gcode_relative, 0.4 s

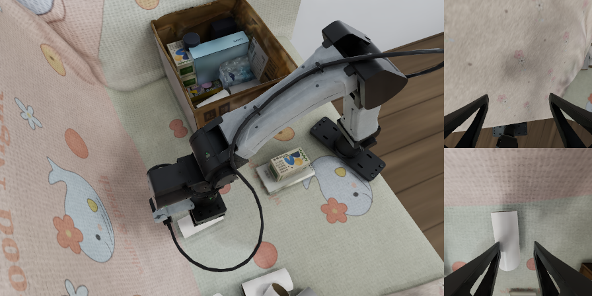R 400 -436 46, 18 -4 -98, -32 -95 -2, 53. L 272 249 304, 47 -1 -88, -2 -100 0, 98. Camera 474 -280 671, -31 -33 -89, -74 67 1

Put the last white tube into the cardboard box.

T1 G91 G1 X13.0 Y14.8 Z15.5 A-1.6 B-1.7 C3.0 S63.3
T2 G91 G1 X0.0 Y0.0 Z0.0 A0.0 B0.0 C0.0 S98.2
